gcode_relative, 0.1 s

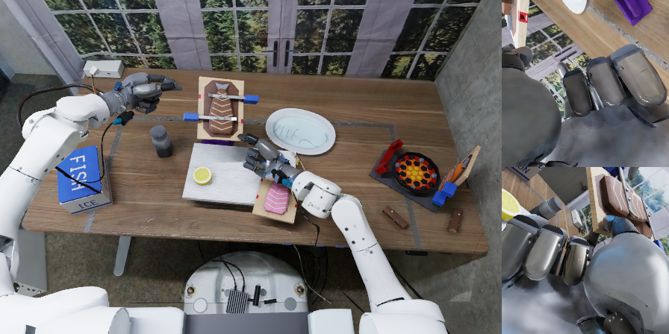R 526 13 250, 35 86 36, -34 -24 91, 8, tips -49 -152 232, -50 -168 231, -25 -143 134, -4 -144 128, 9 -151 122. L 629 183 327, 4 -92 -39, 71 30 -63, 36, tips -84 136 223, -82 179 223, -40 140 131, -21 144 128, -4 149 121. Camera -2 -2 986, 50 -2 -86, -1 -100 1

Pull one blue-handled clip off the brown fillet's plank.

T1 G91 G1 X-0.6 Y-10.3 Z1.1 A-0.5 B0.4 C0.6 S0.0
T2 G91 G1 X-1.9 Y-3.5 Z-1.4 A1.2 B-1.0 C-1.0 S38.0
